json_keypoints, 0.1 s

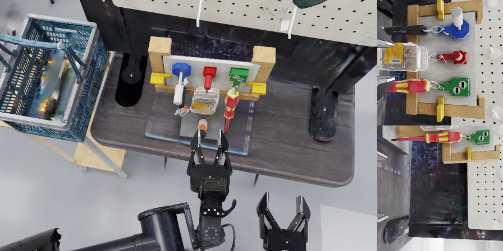R 356 -151 122, 99 10 -7, 10 -99 -1, 71. L 441 43 199, 98 18 -10, 18 -98 -1, 39. Camera 231 46 857, 32 7 -94, 21 -98 0
{"right": {"points": [237.3, -162.8, 130.0, 351.9, -105.7, 122.2, 361.0, -195.8, 121.5]}, "left": {"points": [323.9, 21.7, 210.9, 446.7, 14.1, 199.2, 436.0, 72.5, 199.5]}}

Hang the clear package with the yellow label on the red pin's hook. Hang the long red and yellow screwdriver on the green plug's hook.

{"right": {"points": [237.5, -162.6, 130.2, 352.1, -105.2, 122.3, 361.2, -195.8, 121.6]}, "left": {"points": [316.9, 26.5, 208.9, 439.7, 19.2, 196.8, 428.9, 77.4, 197.1]}}
